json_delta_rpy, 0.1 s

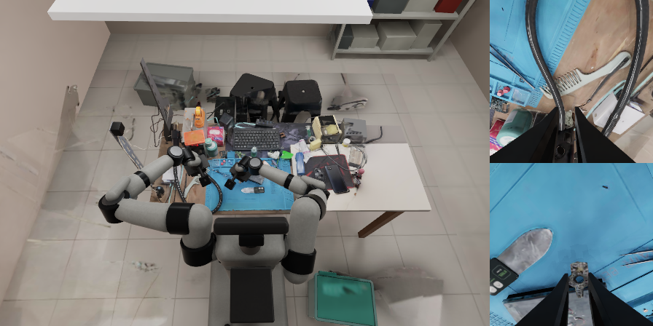R 418 25 34, -1 -2 -100, 60 80 -2, 18. L 392 223 161, 8 4 -100, -47 88 0, 15. Camera -186 15 1228, 51 -1 -86, -1 -100 0

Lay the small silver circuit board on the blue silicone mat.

{"right": {"position": {"x": -8.5, "y": 11.3, "z": -0.5}, "rotation": {"roll": -0.1, "pitch": -0.3, "yaw": -0.4}, "grip": 0.13}, "left": {"grip": 0.19}}
